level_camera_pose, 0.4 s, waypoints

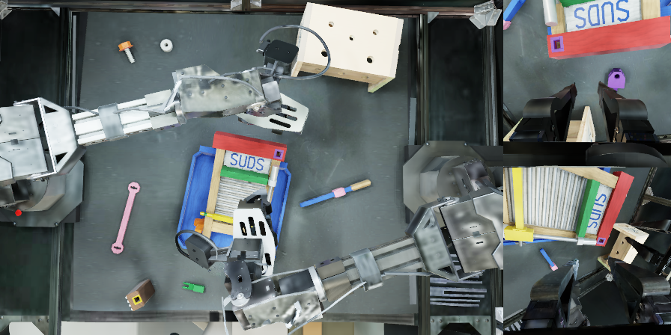R 36 660 -32, 12 79 60, -14 -59 80, 40. L 44 696 126, 16 99 0, -93 15 34, 26. Camera 859, 2 100 5, 100 -2 0
R509665242512579560486441580040 L511674282516599500407515534026

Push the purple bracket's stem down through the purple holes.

R516648257506562578460430559039 L507698306500600500405500532026
